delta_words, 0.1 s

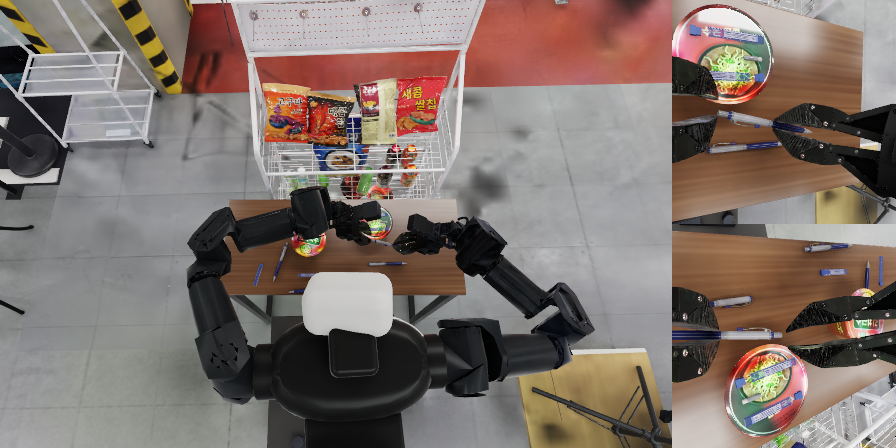R 192 1247 393, -58 81 12, 21 0 98, 8. L 98 1229 416, 50 86 0, 0 0 -100, 16. Camera 1354, -1 94 35, 100 1 0

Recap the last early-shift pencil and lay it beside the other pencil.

R right 10 up 10 away 16 tipnear 1 cw 18 tipright 2 close 8 L right 22 down 9 away 49 cw 2 tipright 4 open 1
